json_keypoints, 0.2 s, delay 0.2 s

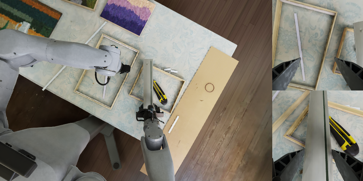R 329 -259 67, 50 28 -82, 49 -87 0, 54. L 410 -28 149, 8 2 -100, 30 -95 1, 75. Camera 323 -180 960, 5 2 -100, 48 -87 0
{"right": {"points": [268.8, -293.2, 164.9, 311.1, -227.0, 66.8, 347.1, -291.9, 66.6]}, "left": {"points": [400.4, -30.2, 268.8, 424.6, -73.6, 149.7, 395.6, 17.1, 148.8]}}

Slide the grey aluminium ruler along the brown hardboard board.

{"right": {"points": [251.5, -352.6, 163.3, 307.7, -311.2, 64.2, 320.3, -342.0, 64.1]}, "left": {"points": [401.1, -12.8, 272.0, 424.8, -55.9, 152.6, 399.1, 35.6, 152.3]}}
